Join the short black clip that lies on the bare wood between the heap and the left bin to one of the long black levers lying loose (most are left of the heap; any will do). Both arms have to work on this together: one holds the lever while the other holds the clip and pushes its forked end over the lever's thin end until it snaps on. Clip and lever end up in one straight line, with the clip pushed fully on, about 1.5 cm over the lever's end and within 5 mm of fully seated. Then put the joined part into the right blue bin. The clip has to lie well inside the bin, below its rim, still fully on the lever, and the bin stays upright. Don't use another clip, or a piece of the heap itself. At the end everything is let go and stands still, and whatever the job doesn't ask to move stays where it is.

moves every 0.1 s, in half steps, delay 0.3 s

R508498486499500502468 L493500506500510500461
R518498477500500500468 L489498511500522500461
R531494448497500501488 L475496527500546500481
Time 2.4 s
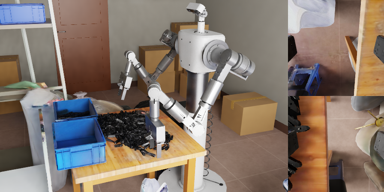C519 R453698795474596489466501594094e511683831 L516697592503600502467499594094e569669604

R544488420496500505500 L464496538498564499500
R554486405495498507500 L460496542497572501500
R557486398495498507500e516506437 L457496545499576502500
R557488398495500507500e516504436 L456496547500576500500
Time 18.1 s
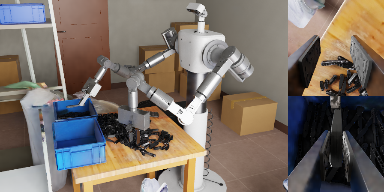C519 R393685718446580474458501591013e480656793 L489688601502600504417499555035e553648591

R496560505
R497546503
R498534499
R500522500
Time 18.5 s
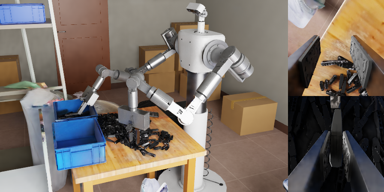C519 R389701721445580476460500592013e484661794 L489688601502600504417499555035e553648591

R502512501
R500504500
hold
R500502500500500500530
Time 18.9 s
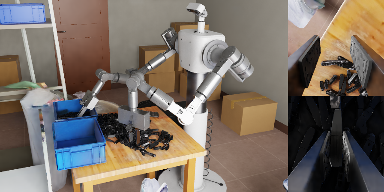C519 R388707721445580476460500592013e485662794 L489688601502600504417499555035e553648591

R500502500500500500530e509504493
R500500500500500500516e510504491
R501498498
R502480501
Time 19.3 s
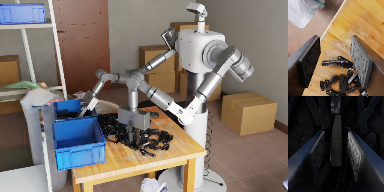C519 R388708721445580476460500592026e486662794 L489688601502600504417499555035e553648591

R505464504
R509440505
R514422508
R517412511
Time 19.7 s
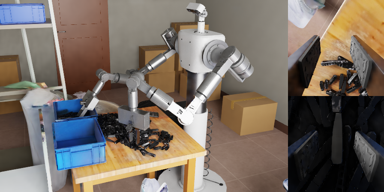C519 R389706721445580476460500592042e486662793 L489688601502600504417499555035e553648591

R518408514
R513432510e498490484
R507458505e505496481
R503482503
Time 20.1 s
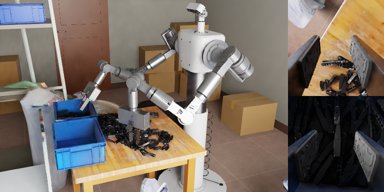C519 R392692722445580476460499591042e484660793 L489688601502600504417499555035e553648591

R499496502
hold
hold
hold
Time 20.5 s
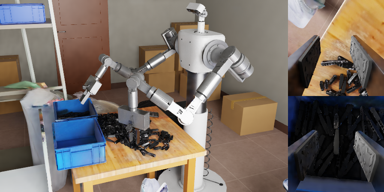C519 R394681723445580476460500592042e483658791 L489688601502600504417499555035e553648591

hold
hold
hold
hold
hold
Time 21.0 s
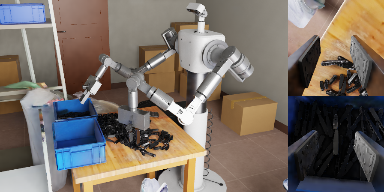C519 R394681724445580476460500592042e483658791 L489688601502600504417499555035e553648591

hold
hold
hold
hold
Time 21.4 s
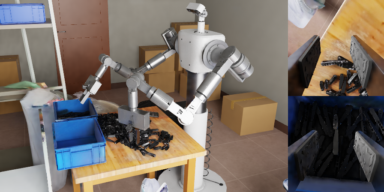C519 R394681724445580476460500592042e483658791 L489688601502600504417499555035e553648591

hold
hold
hold
hold
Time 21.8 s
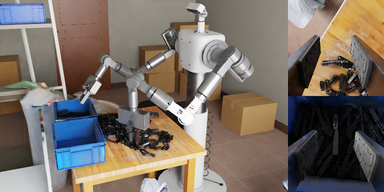C519 R394680724445580476460500592042e483658791 L489688601502600504417499555035e553648591

hold
hold
hold
hold
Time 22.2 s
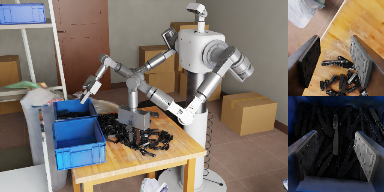C519 R394680724445580476460500592042e483658791 L489688601502600504417499555035e553648591

done
